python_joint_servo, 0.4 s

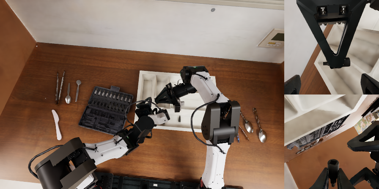R joints 12 135 110 -83 -63 102, 371 -19 133, -32 85 -43, -87 -8 49, 11. L joints -48 91 33 37 -30 45, 342 5 141, 91 -26 -33, -42 -48 -77, 68. Camera 58 35 845, 43 3 -90, 10 -99 2
right.servo_j([0.210, 2.349, 1.919, -1.450, -1.097, 1.781])
right.gripper.move(0.011)
left.servo_j([-0.833, 1.590, 0.573, 0.653, -0.518, 0.782])
left.gripper.move(0.068)

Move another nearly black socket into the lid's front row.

right.servo_j([0.220, 2.367, 1.954, -1.448, -1.123, 1.825])
right.gripper.move(0.005)
left.servo_j([-0.846, 1.618, 0.588, 0.673, -0.556, 0.766])
